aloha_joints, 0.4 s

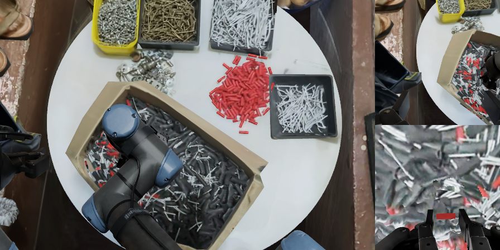R joints -38 -109 -103 -58 90 155, 460 121 95, 0 0 -100, -97 24 0, 34. L joints -46 -54 -110 -86 69 41, 378 300 424, 48 -3 -88, -4 -100 1, 88. Camera 233 -46 1350, 24 3 -97, 11 -99 0
[-0.803, -0.944, -1.916, -1.493, 1.213, 0.715, 1.00, -0.662, -1.908, -1.791, -1.011, 1.571, 2.698, 0.38]

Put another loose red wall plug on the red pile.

[-0.803, -0.944, -1.916, -1.493, 1.213, 0.715, 1.00, -0.660, -1.921, -1.799, -0.993, 1.570, 2.700, 0.34]
